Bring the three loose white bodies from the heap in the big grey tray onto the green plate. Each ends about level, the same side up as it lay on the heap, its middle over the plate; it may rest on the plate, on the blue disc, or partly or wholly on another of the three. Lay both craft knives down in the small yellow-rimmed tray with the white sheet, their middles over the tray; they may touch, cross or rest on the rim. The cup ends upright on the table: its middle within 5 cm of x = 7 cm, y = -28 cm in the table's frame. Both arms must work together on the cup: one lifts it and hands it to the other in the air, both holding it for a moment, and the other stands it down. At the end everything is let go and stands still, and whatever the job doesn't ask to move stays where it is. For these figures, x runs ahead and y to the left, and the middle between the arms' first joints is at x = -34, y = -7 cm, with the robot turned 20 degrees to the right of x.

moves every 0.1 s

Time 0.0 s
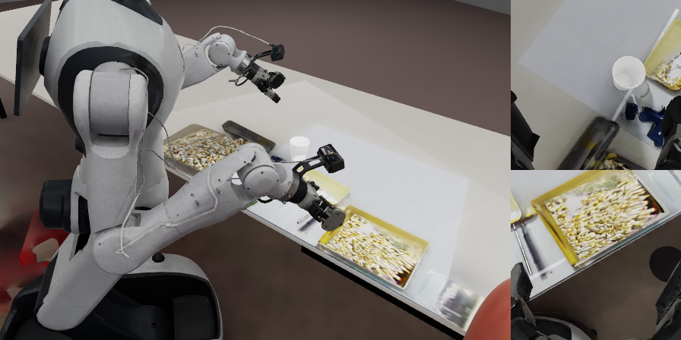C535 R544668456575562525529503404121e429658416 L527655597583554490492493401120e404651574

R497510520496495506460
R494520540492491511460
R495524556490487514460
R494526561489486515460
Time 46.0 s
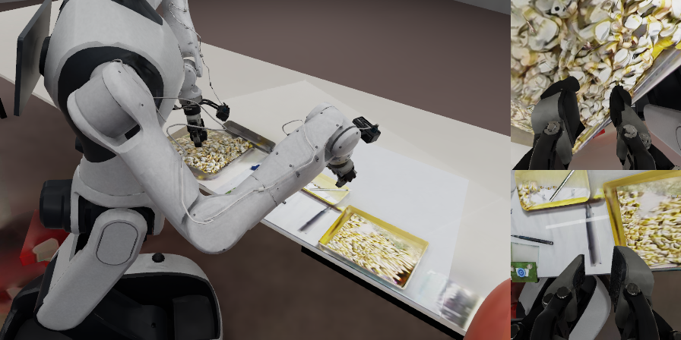C535 R552663482527583550561526425024e476639408 L452699583515599494515492402026e428566620

L469502551505477503500
L471506550505479503500
L472509546505480503500
L484506528504489502500
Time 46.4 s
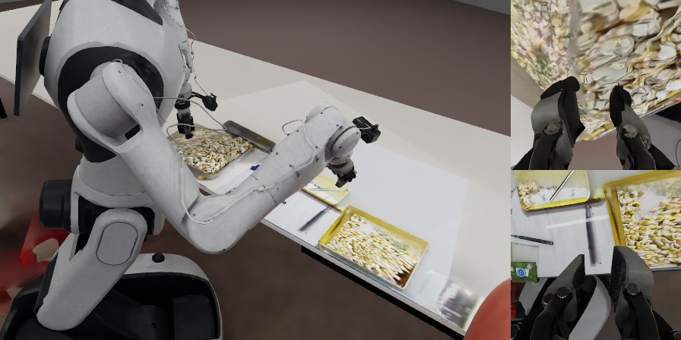C535 R552663482527583550561526425024e476639408 L440701602511599504543499410026e422562620

L495502510501497500500
hold
hold
hold
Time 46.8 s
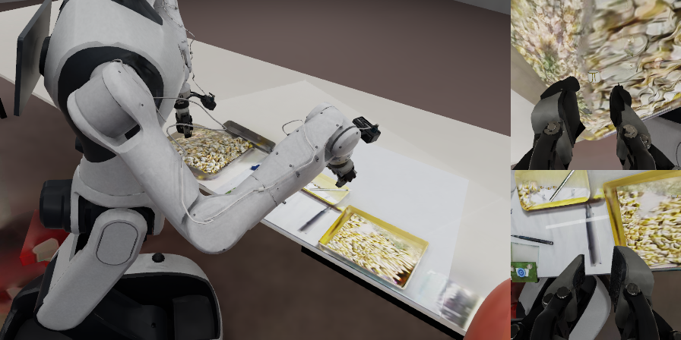C535 R552663482527583550561526425024e476639408 L439702603511599504544499410026e421563621

hold
L500508501
L500516501
L499517499
L499514500
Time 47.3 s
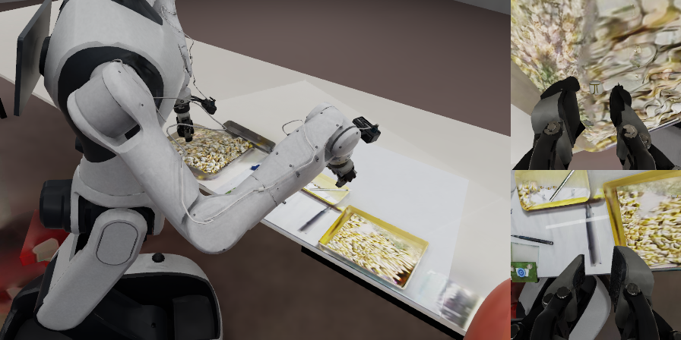C535 R552663482527583550561526425024e476639408 L440707603512599505544499410026e418568622

L499511500
L499509500
L499505499500500500481
L499502499500500500481
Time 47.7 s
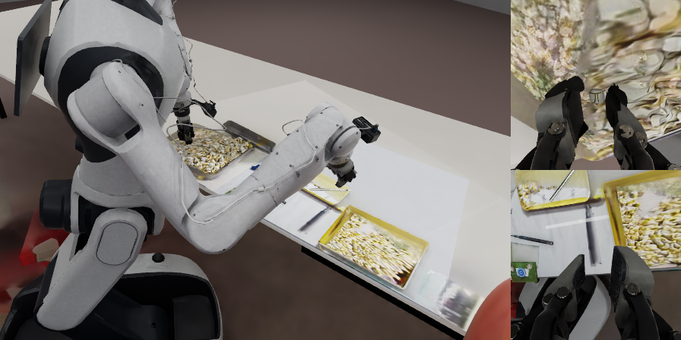C535 R552663482527583550561526425024e476639408 L440710603512599505544499410015e415572623

L500500499500500501488
hold
hold
hold
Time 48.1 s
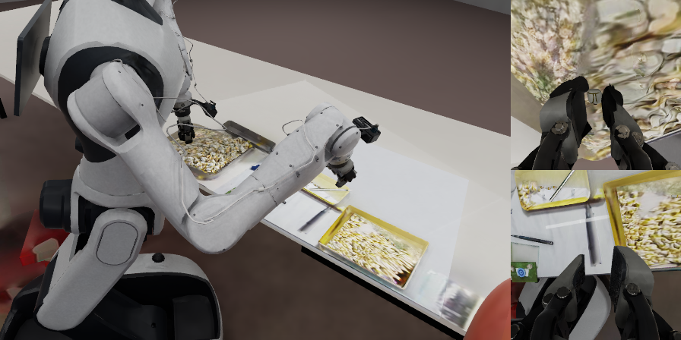C535 R552663482527583550561526425024e476639408 L440709603511599505544500410011e416572623

hold
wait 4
L503487495500501500490
L506473491500503500490
L520472472500512499490
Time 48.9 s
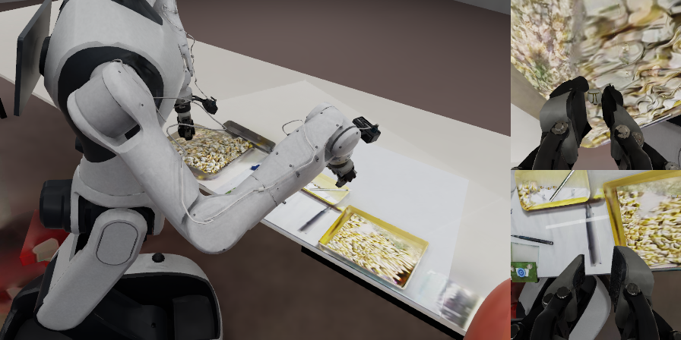C535 R552663482527583550561526425024e476639408 L442703600511599505540500408011e421567622

L530479455500520499490
L537487442499523499490e525515499
L537493441499523499490e542520495
L535498439498524500490
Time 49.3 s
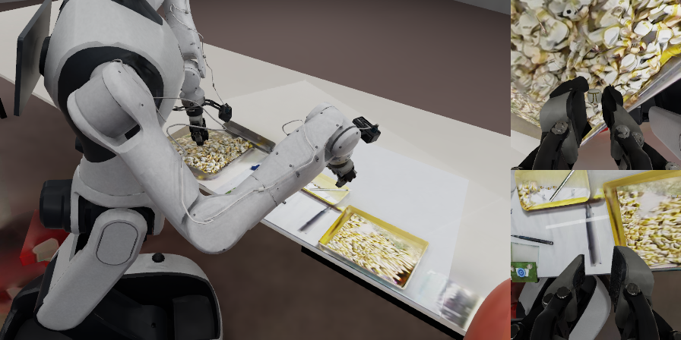C535 R552663482527583550561526425024e476639408 L457698578513599502510501401011e433571619

L534501439498524500490
L534502440499524500490
L535501442499523500490
L536501443499523500490
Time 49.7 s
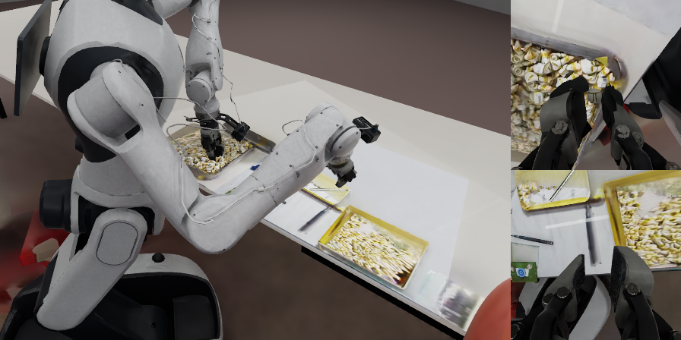C535 R552663482527583550561526425024e476639408 L471699553511599497477499403011e458575606

L537501443500523500490
L537503443500523499490
L538505443500524499490e535509452
L536511448500522499490e527515455
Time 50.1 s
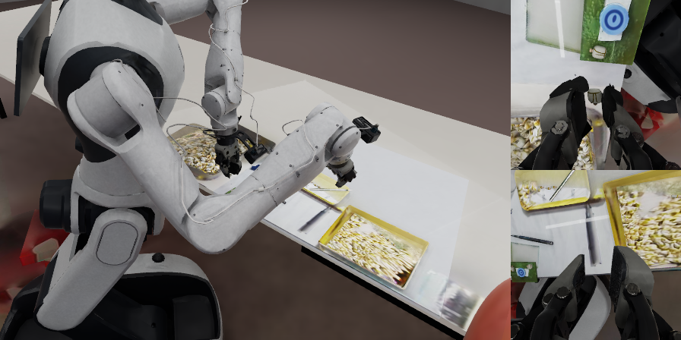C535 R552663482527583550561526425024e476639408 L485701529509599493447499415011e475578587

L533516451499520499490
L519511472500511500490
L507503492
L501500501
